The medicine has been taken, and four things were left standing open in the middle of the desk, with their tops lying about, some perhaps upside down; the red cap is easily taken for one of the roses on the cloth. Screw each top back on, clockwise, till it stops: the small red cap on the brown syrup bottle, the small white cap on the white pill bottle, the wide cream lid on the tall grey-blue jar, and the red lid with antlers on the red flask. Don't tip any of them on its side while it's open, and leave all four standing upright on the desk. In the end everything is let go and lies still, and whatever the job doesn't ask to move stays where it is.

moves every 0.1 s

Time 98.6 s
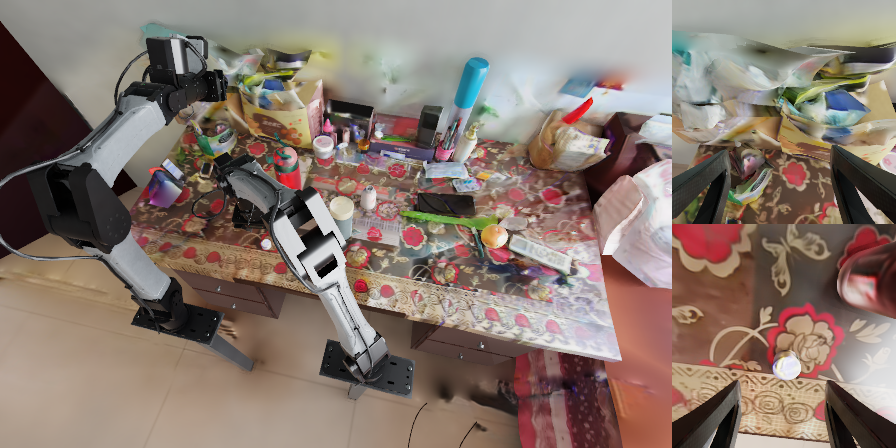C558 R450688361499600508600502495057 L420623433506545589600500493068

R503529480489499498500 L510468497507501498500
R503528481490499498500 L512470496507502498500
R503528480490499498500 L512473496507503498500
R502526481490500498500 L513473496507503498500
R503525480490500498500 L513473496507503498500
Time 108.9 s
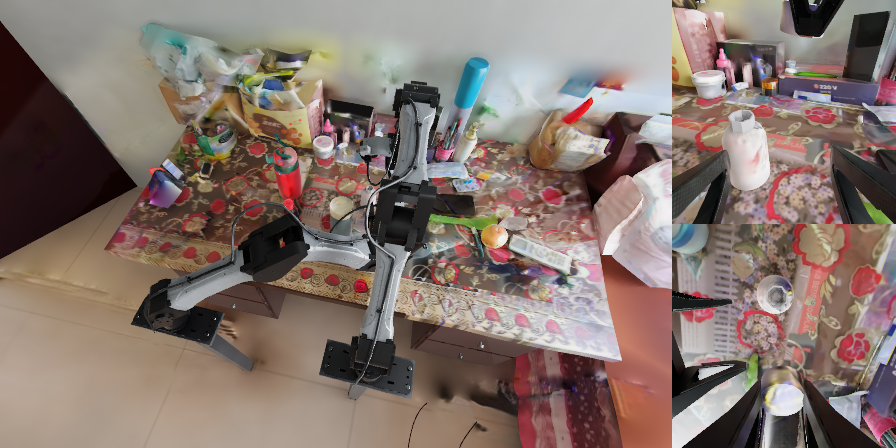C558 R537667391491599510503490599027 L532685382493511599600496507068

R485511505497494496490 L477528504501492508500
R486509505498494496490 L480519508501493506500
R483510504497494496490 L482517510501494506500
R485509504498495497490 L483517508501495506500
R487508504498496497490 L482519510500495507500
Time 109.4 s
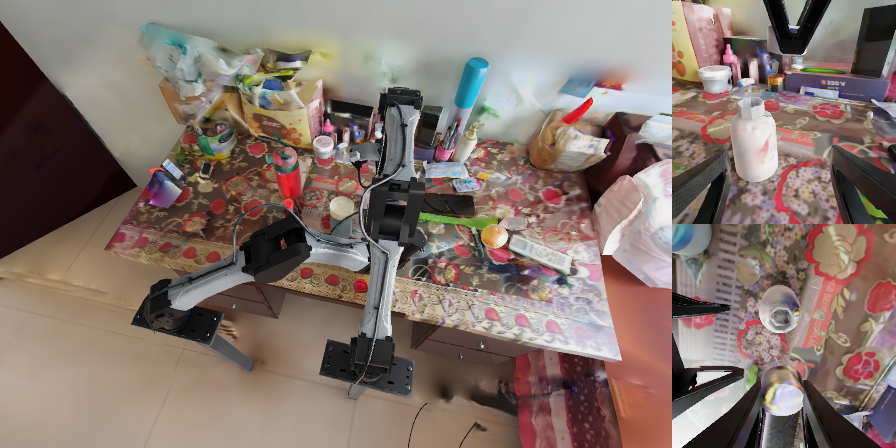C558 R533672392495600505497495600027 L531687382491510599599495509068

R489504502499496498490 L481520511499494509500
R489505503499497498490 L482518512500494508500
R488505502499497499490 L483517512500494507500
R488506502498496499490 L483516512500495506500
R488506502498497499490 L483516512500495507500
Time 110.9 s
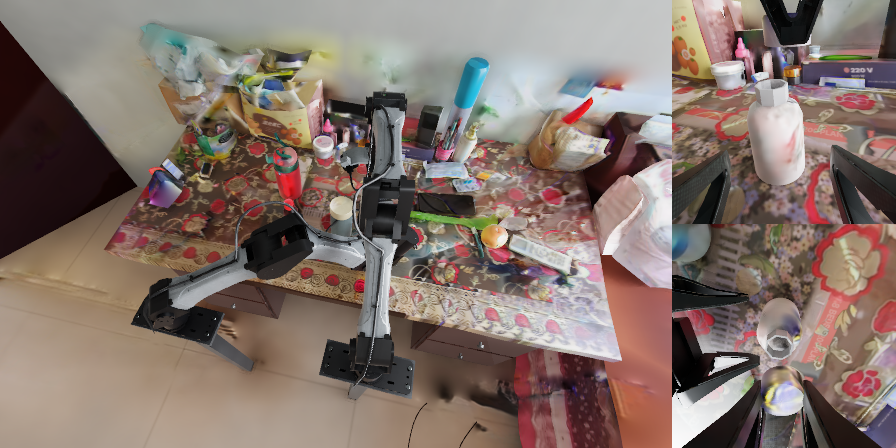C558 R528677393500600501491499600027 L525693386485509598599503515068

R499497501
R499498500
R499498501
hold
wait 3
L500499507503500500500
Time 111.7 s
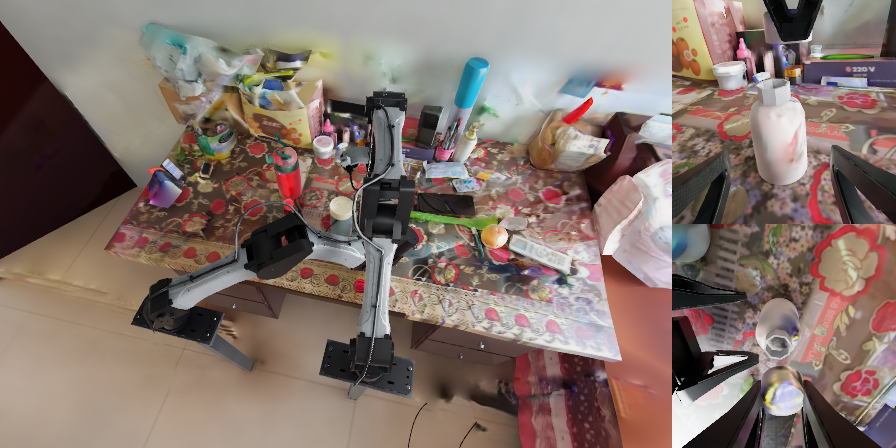C558 R528676394499600501491499600027 L525692386485509598599500515068

L499498513506500500500
L496502514504500508500
L493509514500500518500
L495507512499500516500
L499502511500501510500
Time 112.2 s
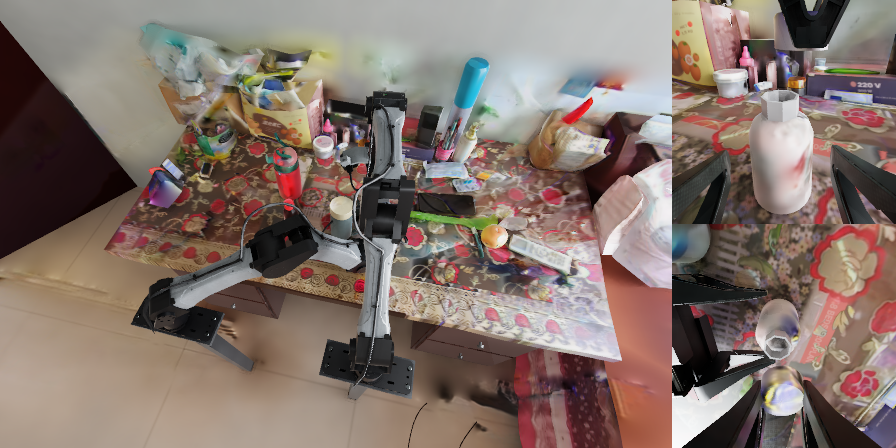C558 R528676394499600501491499600027 L523692391483503599599498517068

L501499510501502507500
L503498510500502505500
L504496511500503504500
L506493508500503501500
L507492506501503500500
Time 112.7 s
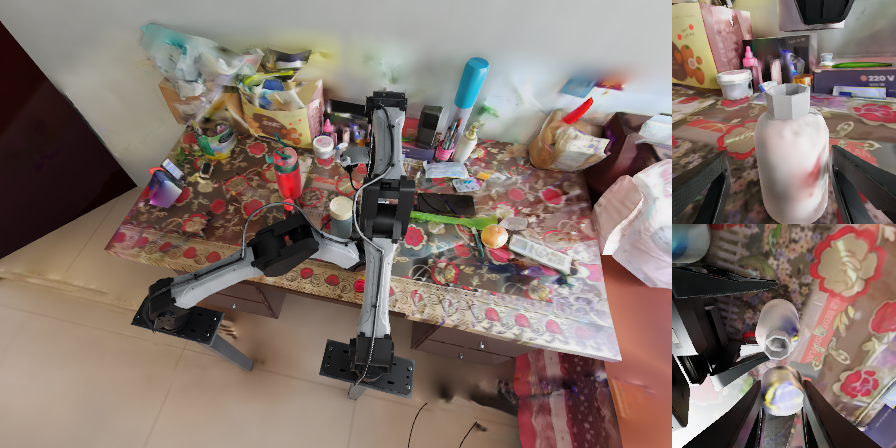C558 R528676394499600501491499600027 L521694393482502598598504518068

L508492505501503500500
L508492505501503500500
L508493505501503499500
L508493505501503498500
L507493504501503498500
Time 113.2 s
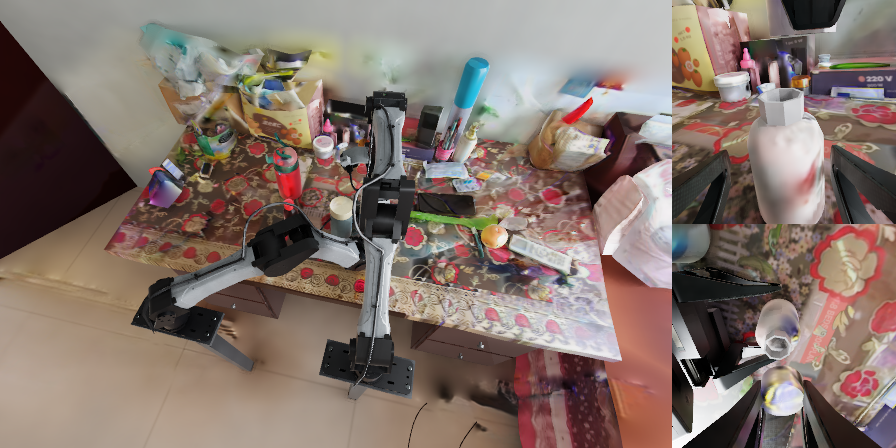C558 R528676394499600501491499600027 L522693394483502599598504517068

L505494502
L503496501500502499460
L502498500500501500460
L501498500500500499460
L500498500500500499460
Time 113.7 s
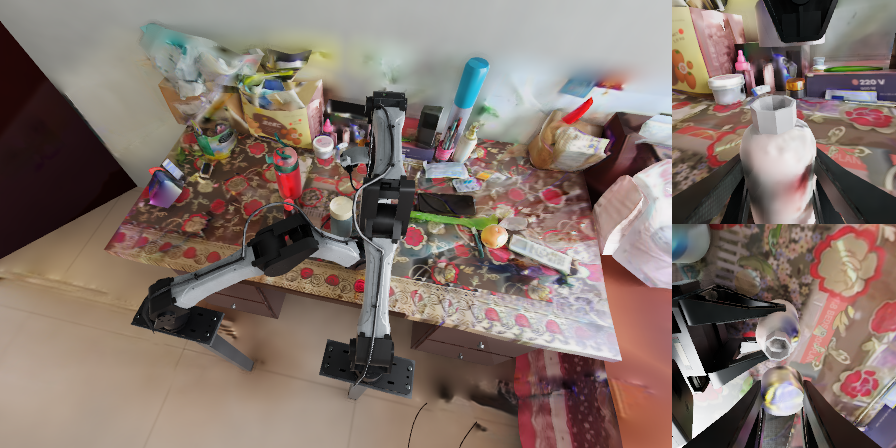C558 R528676394499600501491499600027 L523693395485501599599504515040

L500498500500500499460
L500498499500500499460
L500500500
R500499499 L500501500
hold
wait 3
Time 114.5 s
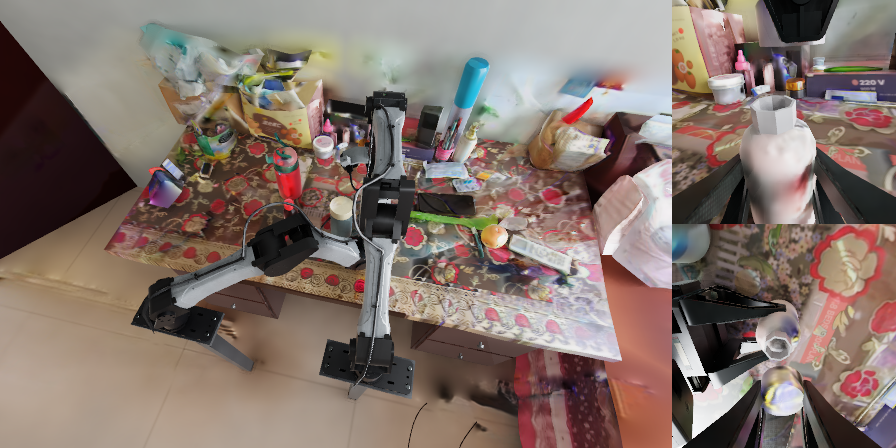C558 R528676394499600501491499600027 L524693395485501599599503515040

hold
hold
hold
hold
hold
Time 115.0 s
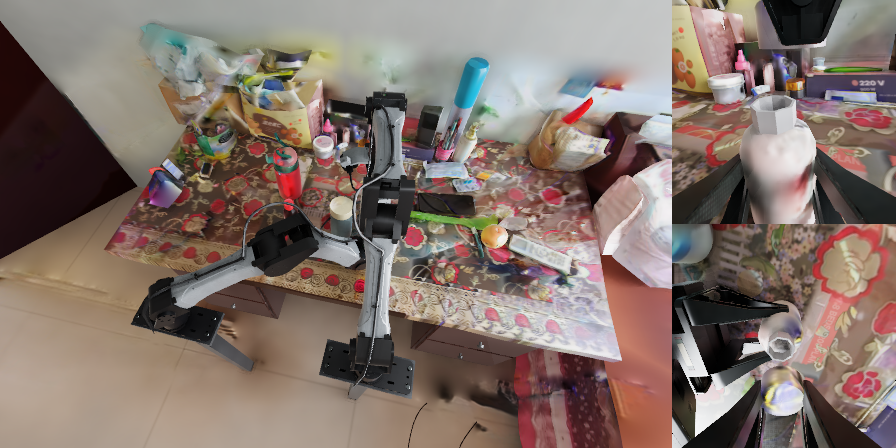C558 R528676393499600501491499600027 L524693395485502599599503515040

hold
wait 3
R496508500498500500490
R492516499496500500490
R492515499497500500490
R496518499497501500490
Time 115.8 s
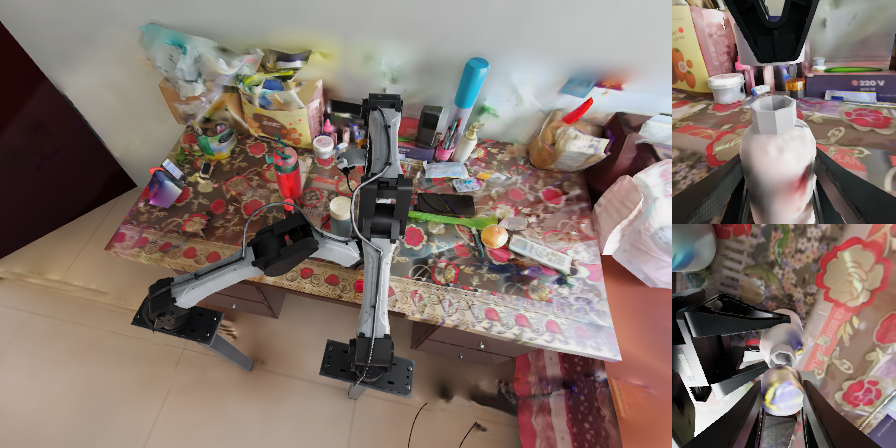C558 R526679393499600499489501599027 L524693395485502599599503515040

R500518500
R502515500
R502513500
R502507500
R502505500
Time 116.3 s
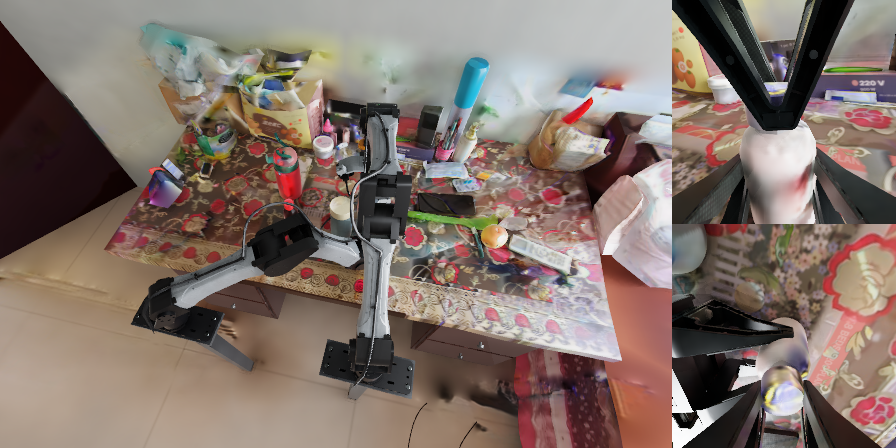C558 R526685393499600498489502599027 L524693395485502599599503515040

R502506500
R502509500
R502512500
R502514500
R502513499
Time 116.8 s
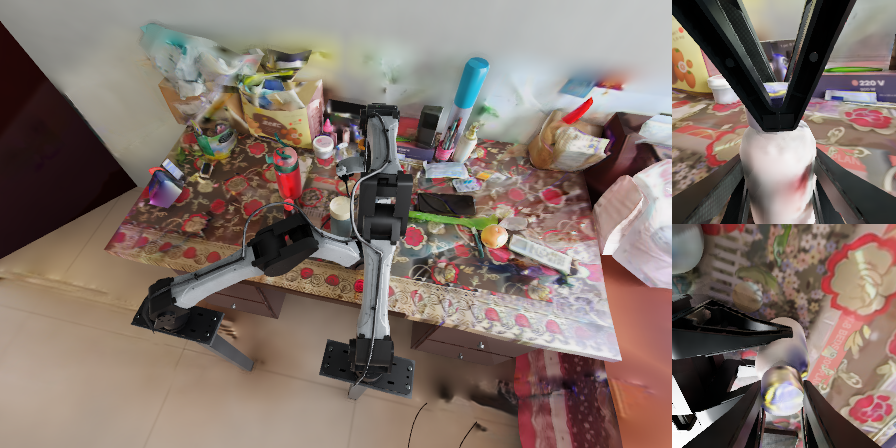C558 R526685393499600500489500599027 L524693395485502599599503515040

R502513499498502500490
R502513500498502500490
R502513500498502500490
R502513500497502500490
R502513499497502500490
R502513500498502500490
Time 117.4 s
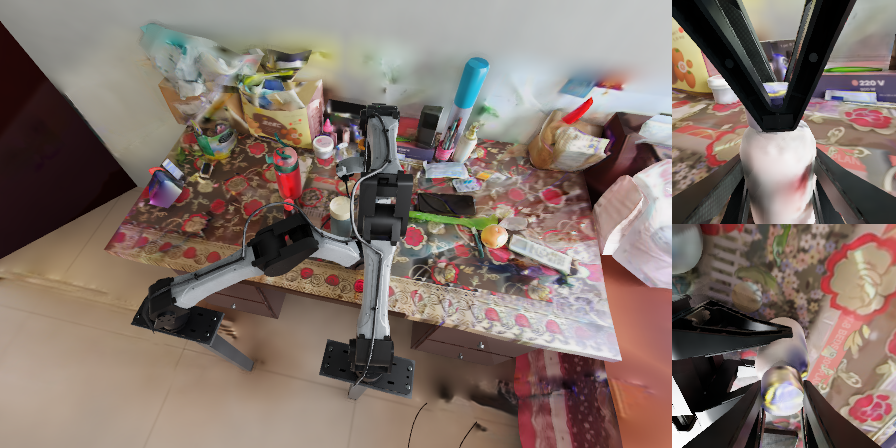C558 R526685393499600500490500599027 L524693395485502599599503515040

R501513500498502500490
R501512499497501500490
R501512499
R501512500
R501511500
R501511499
R501511500
R501511499
R501511500
R501511499
R501511500
R501511499
R501511500498508500504
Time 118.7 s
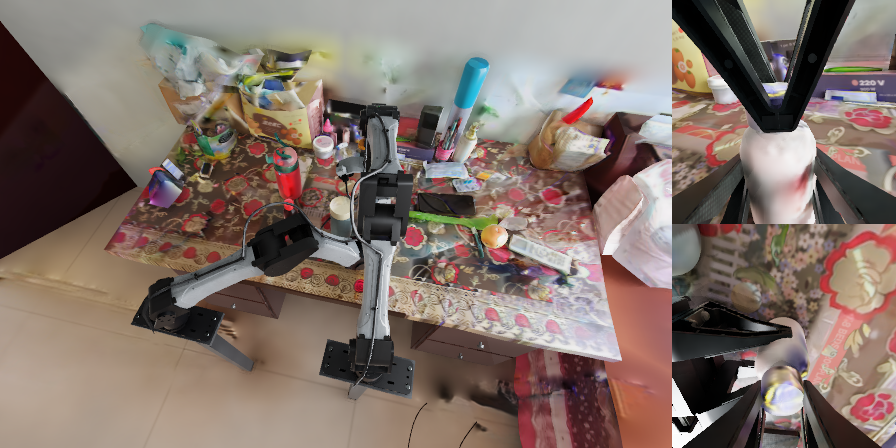C558 R526685393499600500491500600027 L524693395485502599599503515040

R501511499498515500500
R501511499498526501500
R501511498498534501500
R500511498498540501500
R500510498498543501500
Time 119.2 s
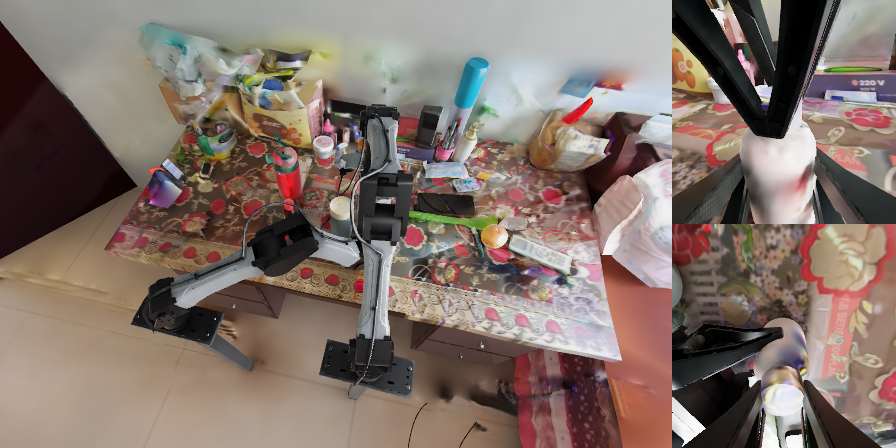C558 R525686393499600500526500597027 L524693395485502599599503515040

R500510498498544501500
R500509497498545501500
R500508497498545501500
R500509497498546501500
R499509497498546501500
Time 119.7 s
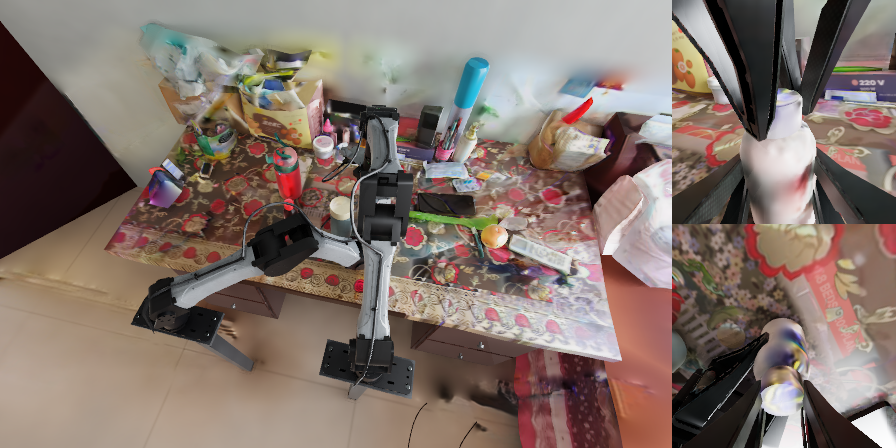C558 R525686393499600501571500571027 L524693395485502599599503515040

R499509497497547501500
R500509497497547501500
R500509497498547501500
R499509497498547500500
R499509497497547500500
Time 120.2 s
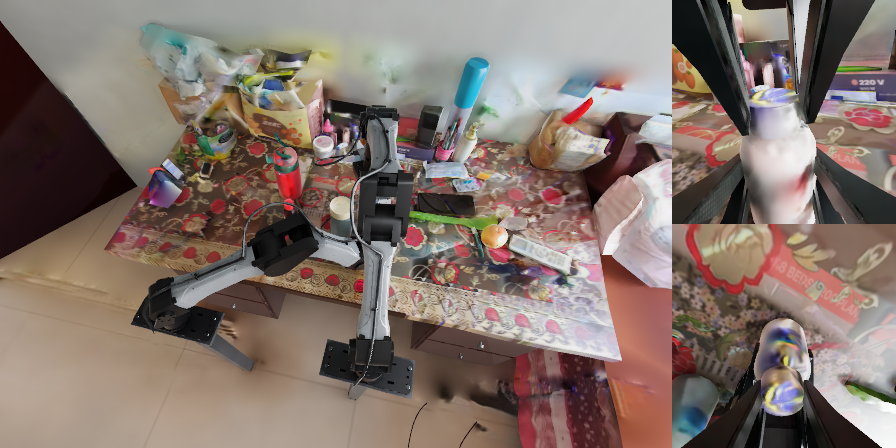C558 R525686393499600502597500524027 L524693395485502599599503515040

R499509497497548500500
R499509497497549500500
R499509498497550501500
R498509497497553501500
R498509498497542501500
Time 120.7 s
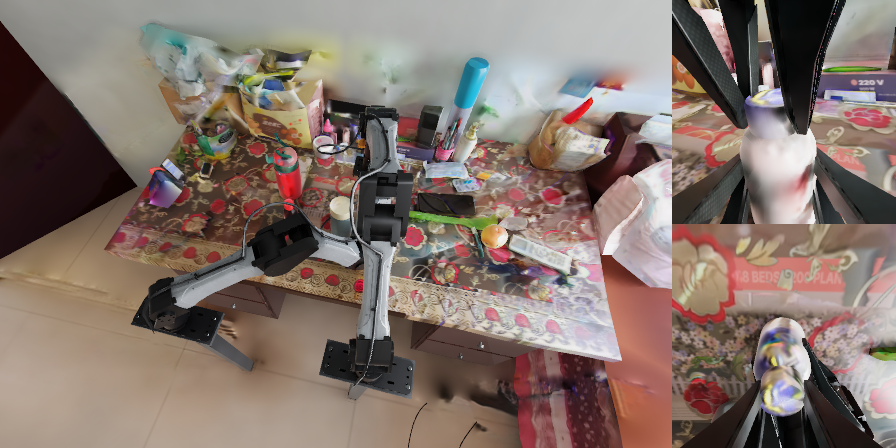C558 R525686393500600501597500476027 L524693395485502599599503515040

R499509498497529500500
R499509497497518500500
R499508497497512500500
R499508497497510500500
R499508497497508500500
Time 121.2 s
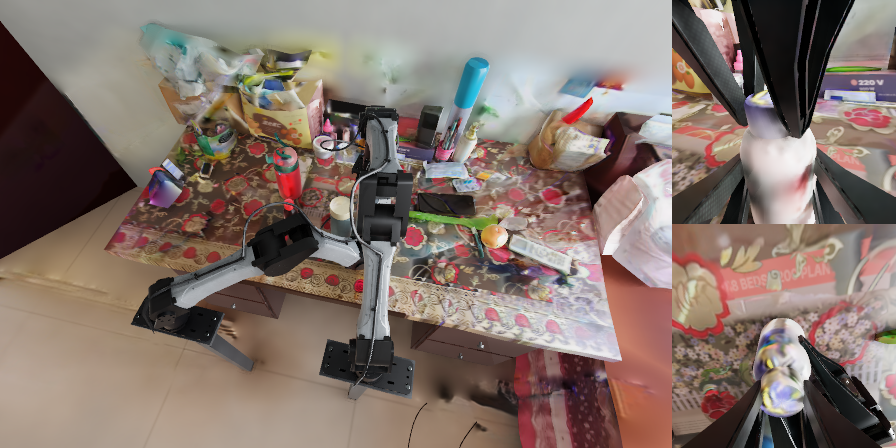C558 R525686393500600501593500462027 L524693395485502599599503515040

R499508497497507500500
R499508498498507500500
R499508497498507500500
R499508497497507500500
R499508497497506500500
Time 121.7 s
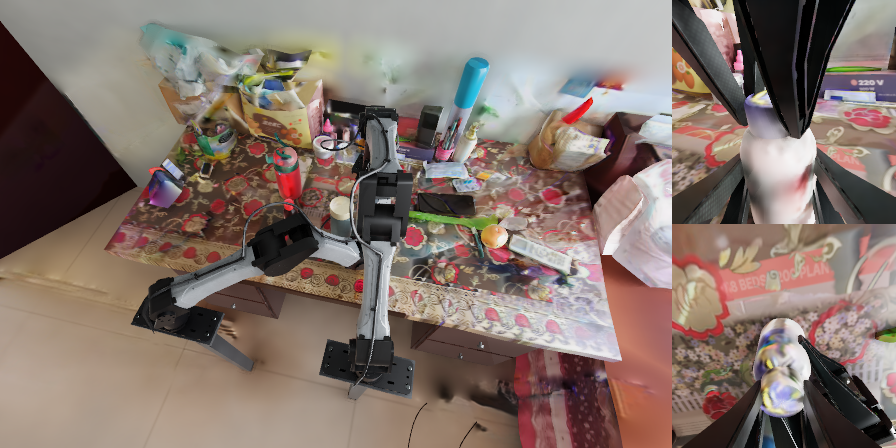C558 R525686393501600501592500461027 L524693395485502599599503515040

R499508497498505500500
R499508497498505500500
R499507497497513501500
R499506497497520501500
R498506498498542501500
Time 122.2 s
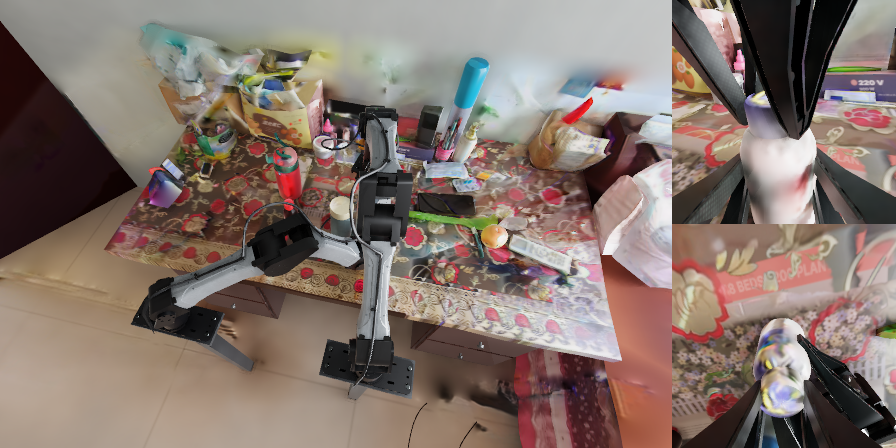C558 R525686393501600501589500454027 L524693395485502599599503515040

R498506498498561501500
R498506498498575501500
R498506499498581501500
R499506500498583501500
R499505500498586501500
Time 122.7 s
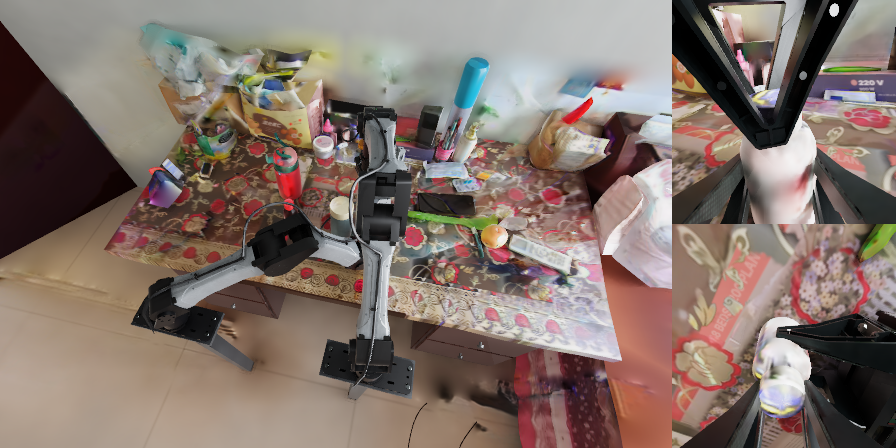C558 R524686393501600500526500403028 L524693395485502599599503515040

R499497499498564501500
R500488499498541501500
R500489500499523501500
R500489499501513500500
R501490499501507500500
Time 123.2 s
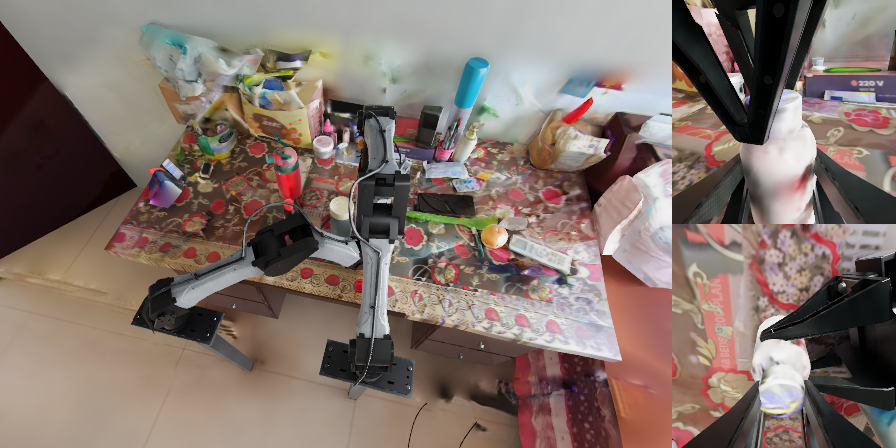C558 R524686394501600498483498401027 L524693395485502599599502515040

R501490498501504500500
R501489499
R501490498
R501490499
R501490499
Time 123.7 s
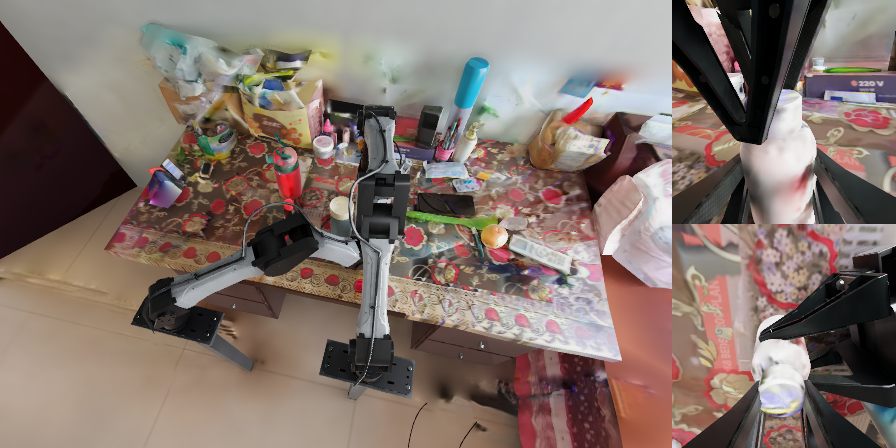C558 R524686394500600498481498402027 L524693395485502599599502515040

R501490499
R500491499
R500491500
R500491500
R500491500
R500491502
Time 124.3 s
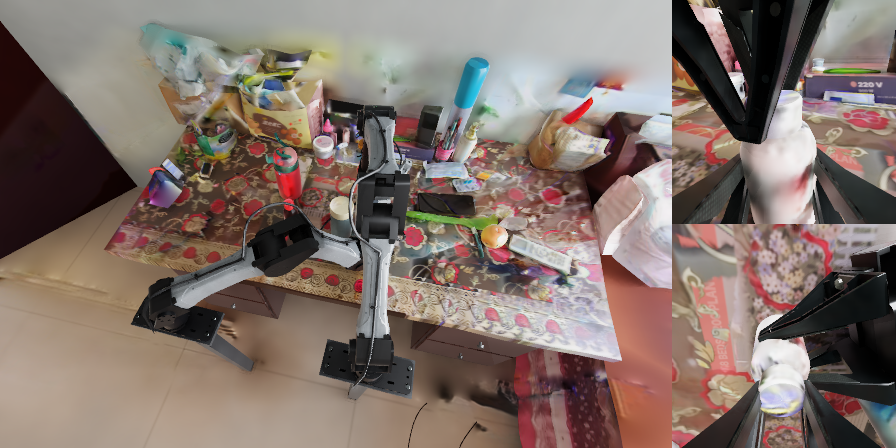C558 R524686393500600497480497402027 L524693394485501599599501515040

R500492502 L499501502
R500492502 L499501502
R500493502 L499502502500500503490
R500493502 L499502502500500503490
R500494502 L499503502499500503490
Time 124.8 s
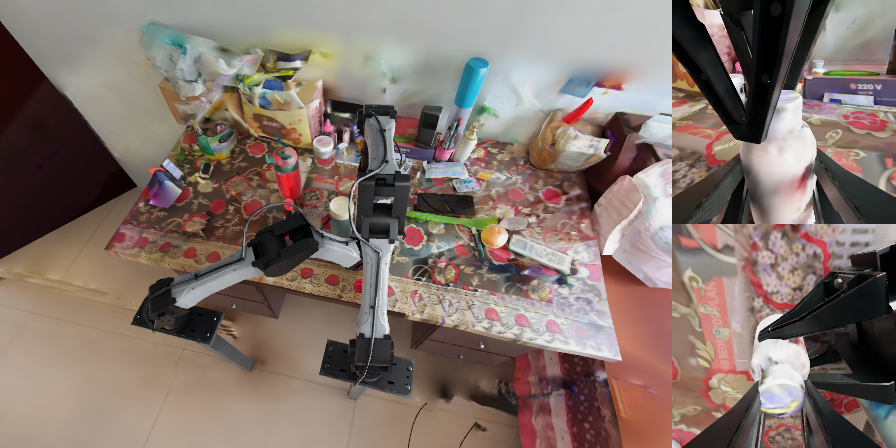C558 R524686393500600497480497402027 L524692394485501599599500515040

R500495502 L499504502499500503490
R500495502 L499503502
R500495502 L499503502
R500495502 L499503502
R500495502 L499502502
R500496502 L499502502
R500496501 L499503502
R501495501 L499503502
R500496501 L499502502
R500496501 L499502502
R500496501 L499502502
R500497501 L499503502
R500498501 L499504501
L499505501
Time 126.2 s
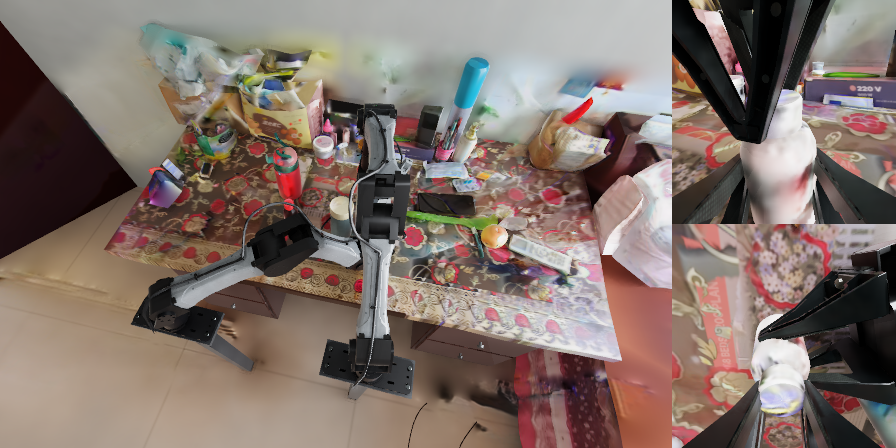C558 R524685393501600497480498402027 L524691394485501599599500515040

L499505501
L499505501
R500499500500500500514 L499504501
R500500500500500500511 L500502500500500501490
R500501500500500500506 L500502500
R501516498495500500500 L500498501
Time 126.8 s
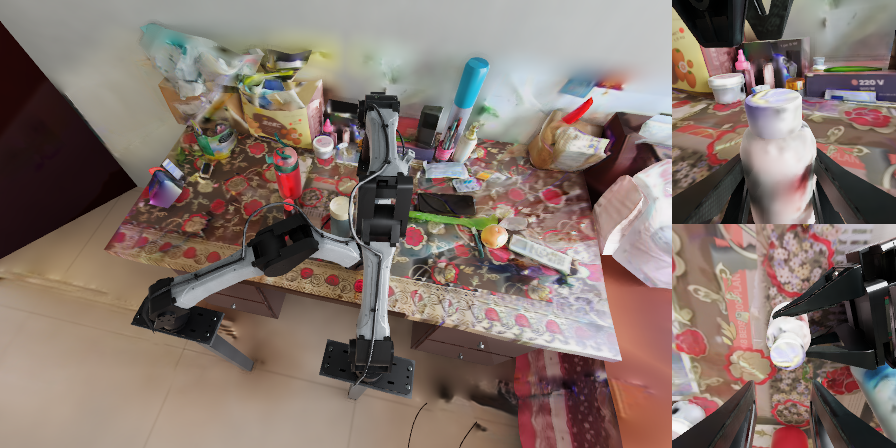C558 R524676394500600505480505402038 L524693394485502599599503515040

R501525496492496499500 L500499501
R500520498494493497500 L500500501500500500490
R501513499496489496500
R502503499497486494500 L500500501
R503489498500483493500 L500500500500500500525
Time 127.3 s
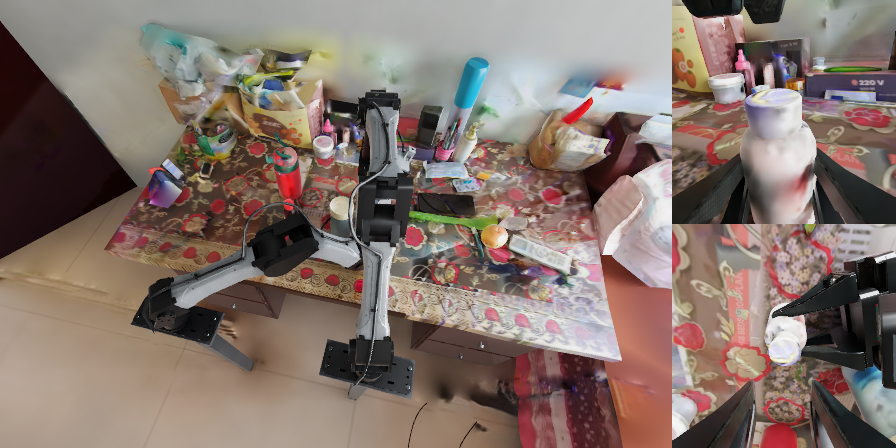C558 R524673393501600506489506401038 L524693394485502599599503515041

R504478499503482492500 L500500500500500500525
R504483498503485493500 L500500500500500500521
R505479497503485492500 L501498499
R506478493502484492500 L501496497
R506484494501485492500 L501496497
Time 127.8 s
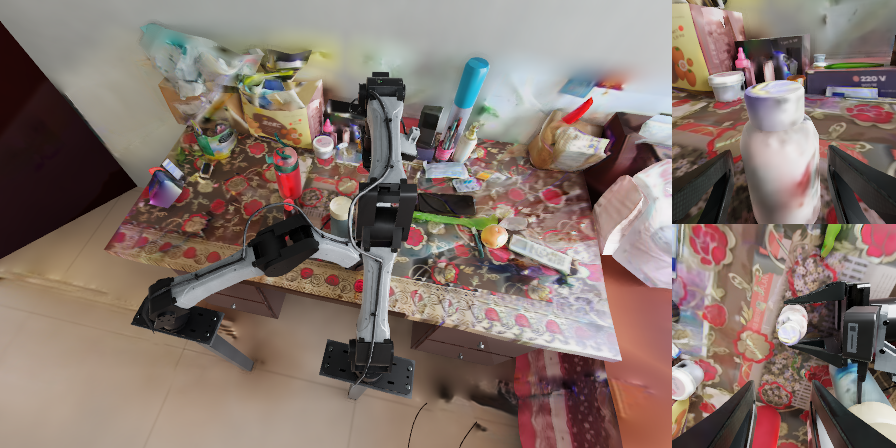C558 R525659391505599515508515401038 L523694395485502599599504515063

R508481492502483492500 L502495490501499499500
R510479489501482491500 L503493484501498498500
R509489491499485493500 L503493484
R511492489498484492540 L505490476501497498500
R514492486498482491540 L508485468501497497500
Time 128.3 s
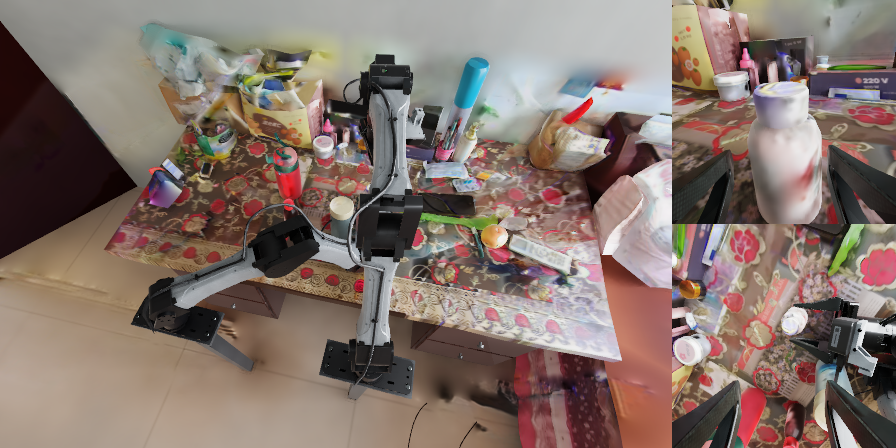C558 R526645387508596525529522407067 L523693392483501598598503517063

R518490480497480490540 L514485461501498496500
R521488477497479490522 L519485458501499495500
R521492476497478490511 L522484460501500494500
R520498475495477490500 L524484463501501493500
R520502476495477490500 L522484468501502494500
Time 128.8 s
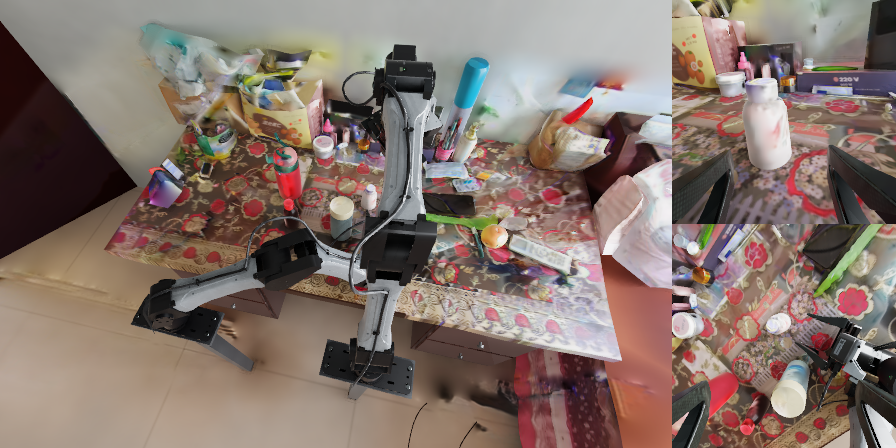C558 R532633375511594533553523419097 L530691379484501599599502516063

R519502477495477490500 L520483472501502494500
R518504476495476490500 L516475478501501494534
R517505475496476490500 L513469482501501495534
R516507475496476491500 L509462487501501496517
R515508474495476491500 L506452490501500496500
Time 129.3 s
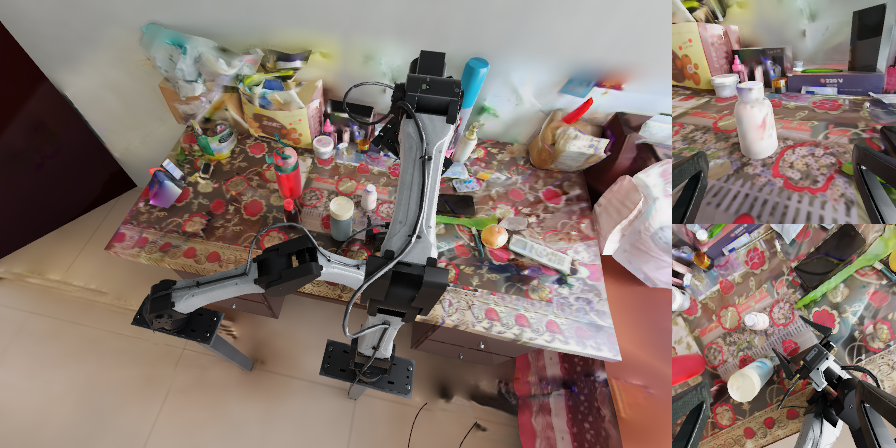C558 R538626363513591539574518435097 L534689374487501599599502513097

R514511475495475491500 L502440494501500497500
R513512476495475491500 L499429497501500496500
R511514477496476491500 L494427501501500496500
R510515481496479492500 L491435502500500497500
R508516486495481494500 L490447503
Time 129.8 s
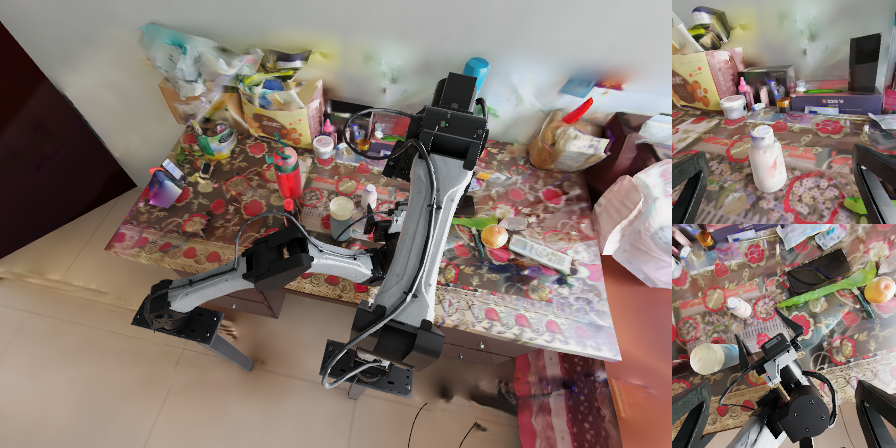C558 R543622347515587547591507458097 L533674374486501599599508514097

R507518492494484496500 L489456506501499495500
R506520497494487497500 L489460507502499492500
R505520500494490498500 L491464506501499493500
R505519501494492499500 L493465504501500496500
R505518502495493500500 L494463503501501494500
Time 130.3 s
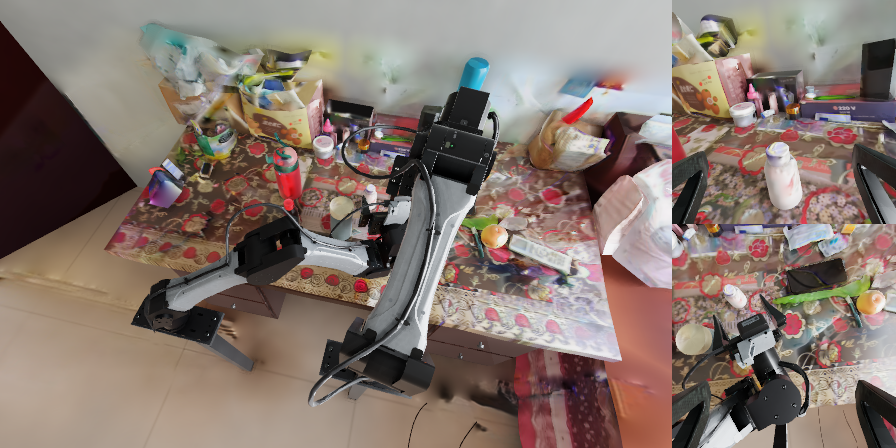C558 R543621342515586550596500471097 L529670377484501599598510516097

R506519502495494501500 L494463502501501493500
R506519502494495501500 L494463502502501493500
R505519503494495501500 L494464503502500491500
R505519505494496502500 L495467502501500494500
R505519507494497503500 L497469501501501495500
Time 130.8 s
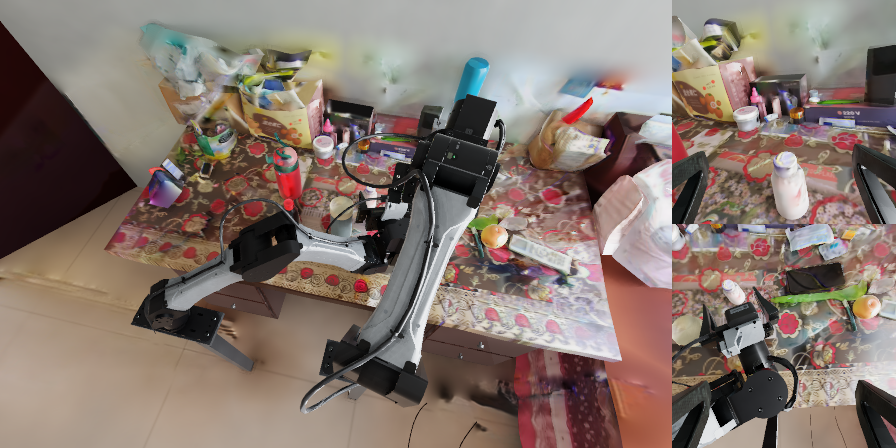C558 R544621339515585551597497476097 L527667378484502599598510516097

R504519508494498503500 L498469499502501493500
R504520509494499503500 L499470499502501492500
R504520509494499504500 L499472499501501495500
R504519509494500504500 L499473499501501495500
R504517508494500503500 L499475499501501494500
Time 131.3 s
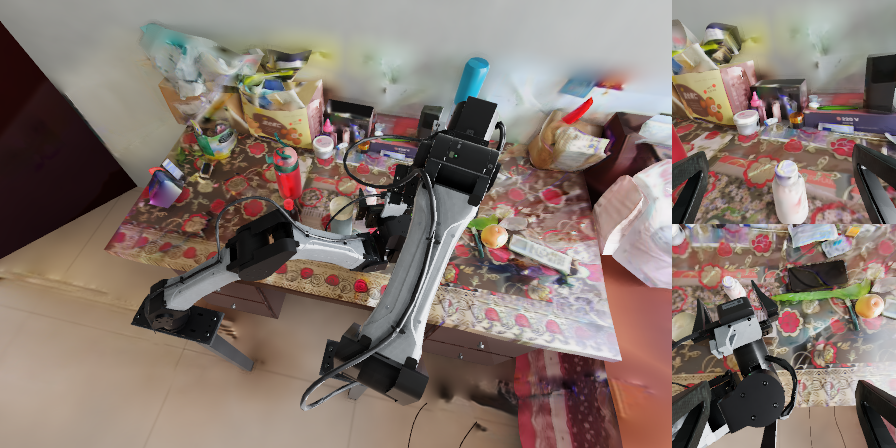C558 R544624340513586549597498477097 L527662378484501599599507516097

R503513507496500502500 L500483499501501495500
R502506504 L500494499
R501502501 L501503500
L501504500
L501503500
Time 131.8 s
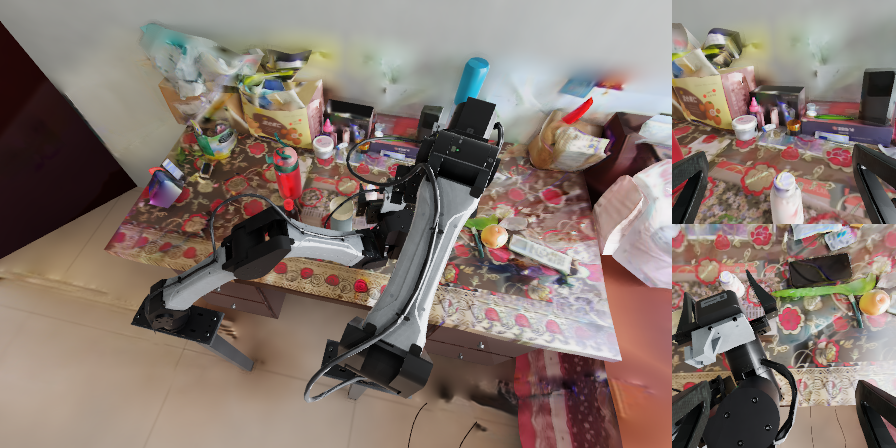C558 R545626341512587547597499477097 L527659378485501599599503515097

L500503500
L500503499
L500503500
L500502500
L500502500
